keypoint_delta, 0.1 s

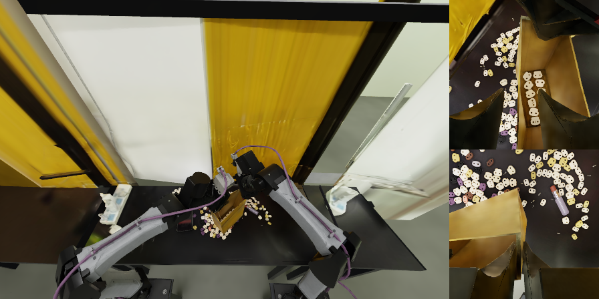R 85 638 354, -24 87 43, 91 5 41, 7. L 9 629 332, 72 49 48, 54 3 -84, 35. Camera 881, 1 72 69, 100 -1 0

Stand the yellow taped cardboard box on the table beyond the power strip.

R500500500507500503495500497 L501503501497501504501502496
